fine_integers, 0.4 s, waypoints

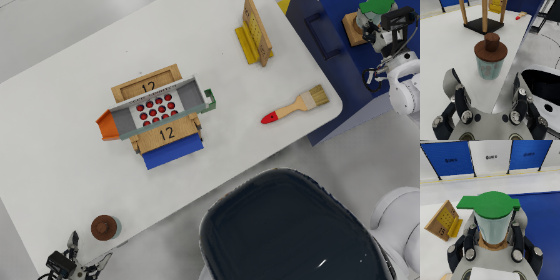R 416 -592 261, 97 -25 -8, -25 -97 0, 64. L 341 319 52, 37 -91 -18, -92 -39 5, 104. Camera 195 47 1314, 16 -11 -98, -56 -83 0
41608,-59151,26072,21686,-2771,20115,6351,34094,31880,5238,16637,-10574,13406,10397

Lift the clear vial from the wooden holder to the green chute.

41662,-59207,26895,21576,-2766,20192,2219,34095,31880,5238,16630,-10569,13421,10512
